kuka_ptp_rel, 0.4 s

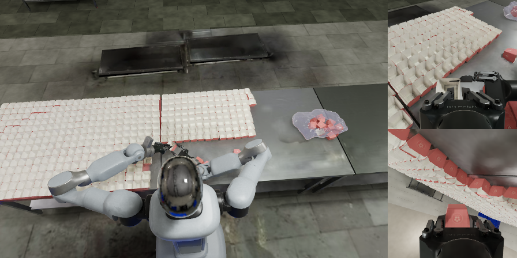R joints -1 58 -94 109 -134 -7 -52, 463 70 148, 75 62 -24, -66 66 -36, 47. L joints 3 -19 58 -121 -84 29 -7, 447 84 198, 44 -59 -68, -72 -68 12, 16. Camera -186 -28 1428, 52 -4 -85, -7 -100 0

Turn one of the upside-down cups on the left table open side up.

R: PTP_REL {A1 -0.01, A2 0.00, A3 0.00, A4 0.00, A5 0.00, A6 0.06, A7 -0.02}
R: GRIP(43.8)
L: PTP_REL {A1 2.05, A2 -3.56, A3 1.63, A4 2.39, A5 1.77, A6 -2.21, A7 -1.77}
L: GRIP(0.6)
